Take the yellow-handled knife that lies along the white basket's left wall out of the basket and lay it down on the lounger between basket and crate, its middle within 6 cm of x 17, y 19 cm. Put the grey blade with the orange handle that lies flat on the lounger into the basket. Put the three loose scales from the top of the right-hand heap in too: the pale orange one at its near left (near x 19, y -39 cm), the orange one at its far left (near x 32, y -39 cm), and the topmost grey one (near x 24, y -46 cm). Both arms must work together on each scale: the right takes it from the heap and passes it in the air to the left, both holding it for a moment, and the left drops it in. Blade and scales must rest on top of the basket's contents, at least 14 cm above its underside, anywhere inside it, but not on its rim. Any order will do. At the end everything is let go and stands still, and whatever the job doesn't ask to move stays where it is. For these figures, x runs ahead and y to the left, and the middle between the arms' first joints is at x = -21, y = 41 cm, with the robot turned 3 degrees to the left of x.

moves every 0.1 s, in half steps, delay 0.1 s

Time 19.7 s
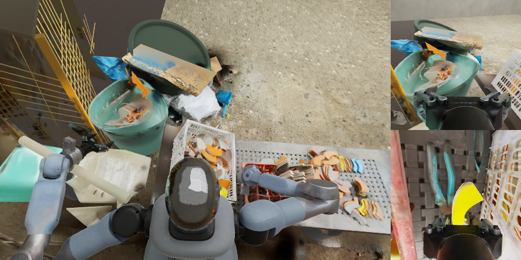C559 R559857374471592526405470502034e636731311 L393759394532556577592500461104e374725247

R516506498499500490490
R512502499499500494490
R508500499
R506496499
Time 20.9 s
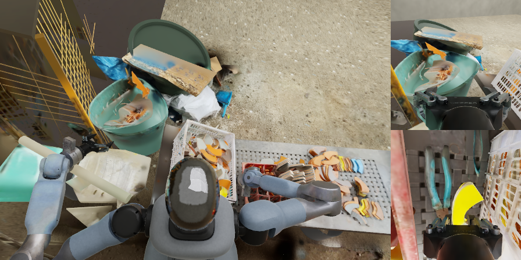C559 R557857371467591526406466500034e637730309 L393759394532556577592500461104e374725247

R497496506
R497496504
R497496504
R497496504
R497496504
R498498502
R498498502
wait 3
R500504502500500498490
R500510502
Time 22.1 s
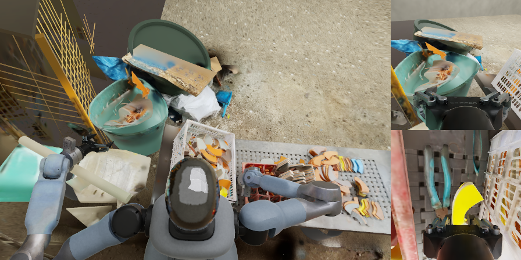C559 R557857372467590527406465500034e637730309 L393759394532556577592500461104e374725247

R500516502500500496490
R502512502
R502506500
R502504500
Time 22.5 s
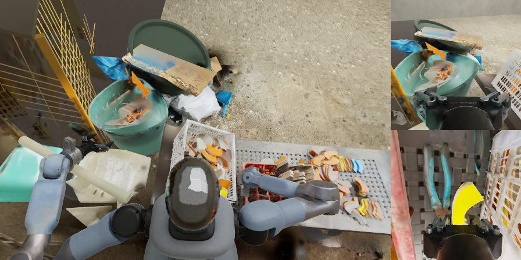C559 R557858372468591527406467500034e636731310 L393759394532556577592500461104e374725247

R502504500
R502504498
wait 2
R500502498500500500514
R500502498500500500510
R500500498500500500508
hold
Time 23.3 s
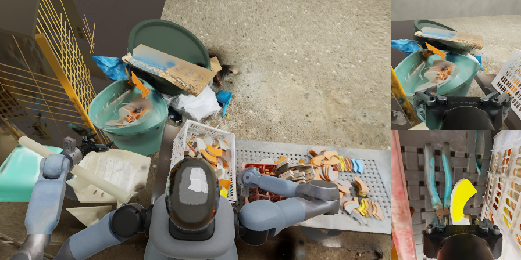C559 R557859373468591527406467500043e636731310 L393759394532556577592500461104e374725247

hold
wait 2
R508470499495502505500
R516440498491504511500
R524420513497504512500
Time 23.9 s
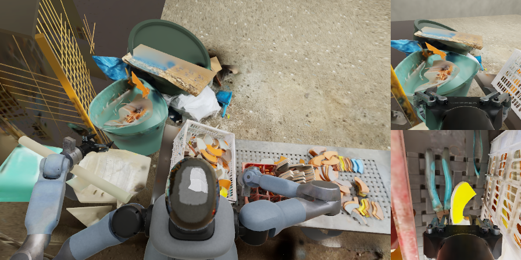C559 R559854370466591523407464503043e638728307 L393759394532556577592500461104e374725247

R521416522503502510500
R529416523505502505500
R539416525506502503500
R544416531506502501500
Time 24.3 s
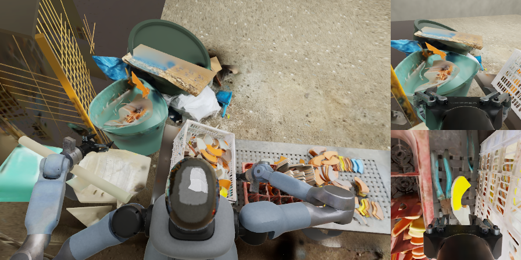C559 R566839373463589525408460504043e641720298 L393759394532556577592500461104e374725247

R543416535
R523446527
R508476517
R498494504
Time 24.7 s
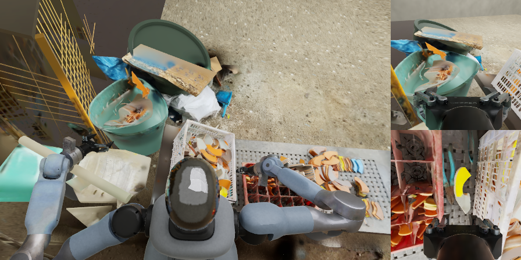C559 R572829377463589526408460504043e643715292 L393759394532556577592500461104e374725247

R498494504
R498494504
R498494504
R498494504
R498496504
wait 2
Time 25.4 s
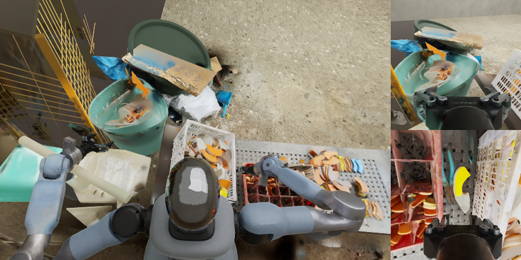C559 R572829377462589527408460504043e643715292 L393759394532556577592500461104e374725247

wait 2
R517488520499514492500
R533478542498528484500
R537470556498532482500
R537472554498532482500
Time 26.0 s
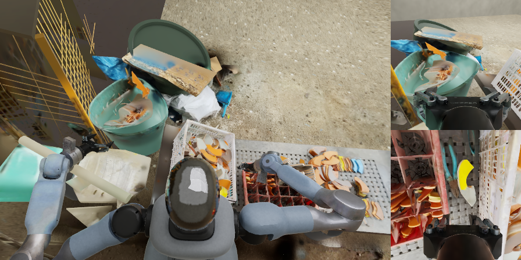C559 R578826383475592529407468520043e642716295 L393759394532556577592500461104e374725247

R541478553498534480500
R543484553498534480500
R547490555498534480500
R553496554496534480500
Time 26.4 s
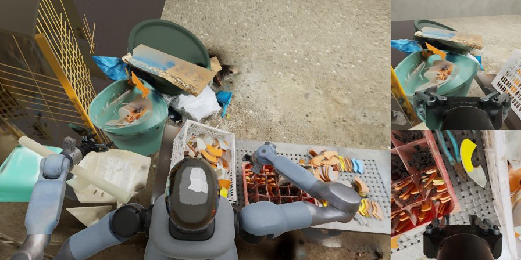C559 R588822395498595530413484546043e640718305 L393759394532556577592500461104e374725247

R554504550496534482500
R556506550498536480500
R559514541498536480500
R555516538496534480500
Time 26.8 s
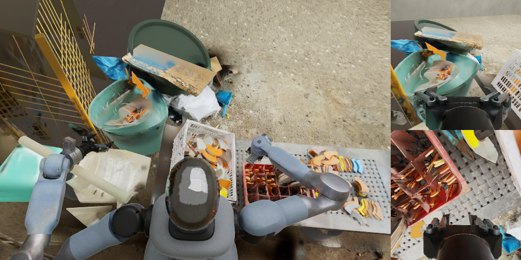C559 R597823403516595527423494564043e636721315 L393759394532556577592500461104e374725247

R562524529496536480500
R559528525496536480500
R562536515494536481500
R563542508493536479500
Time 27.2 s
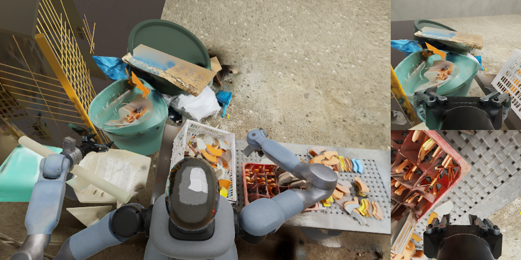C559 R609828410536592517444506583043e629726327 L393759394532556577592500461104e374725247

R567546502493536479500
R566548500493536479500e458514555
R564546498494534481500e458510553
R559534501496528482500
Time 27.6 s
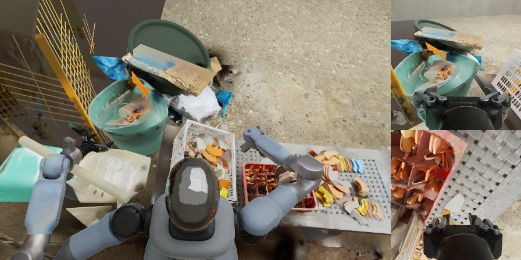C559 R620837411549587504466515593043e622730336 L393759394532556577592500461104e374725247

R550526500496522484500
R531520492497514490500
R523518491497512492500
R523516493497512492500e477494525
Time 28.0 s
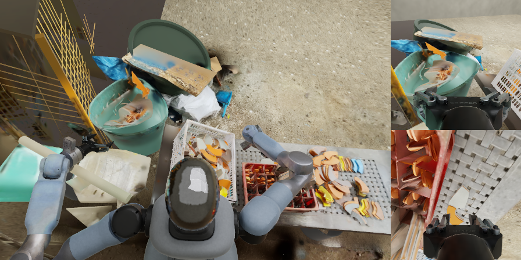C559 R625840411554584497477518596043e617731342 L393759394532556577592500461104e374725247

R522518495497510492500e473492529
R526508501497508492500
R522508499497508494500
R520510498497508494500
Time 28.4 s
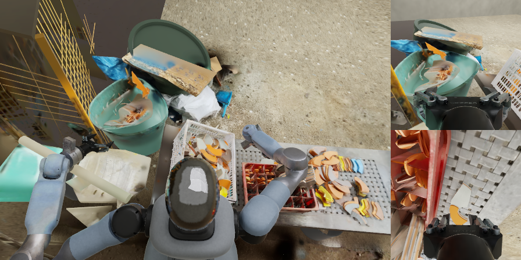C559 R628841412557582494483519597043e613731345 L393759394532556577592500461104e374725247

R517514492497508494500
R517514492497508494500e480498519
R513510492497506494500e486494514
R512498501
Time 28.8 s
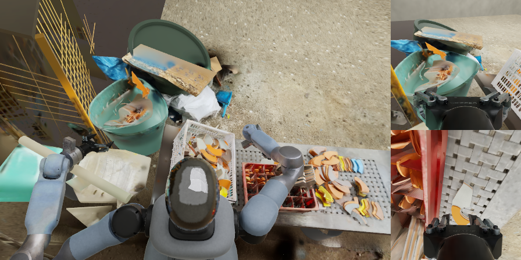C559 R630844411558581490488521597043e610732347 L393759394532556577592500461104e374725247

R508498499
R508500497
R506500497
R505500495
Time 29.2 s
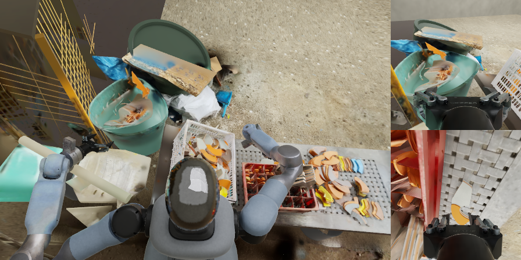C559 R631844411559580490488521597043e610732348 L393759394532556577592500461104e374725247

R503500496
hold
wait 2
R520522496502500504500
R541544491503502506500
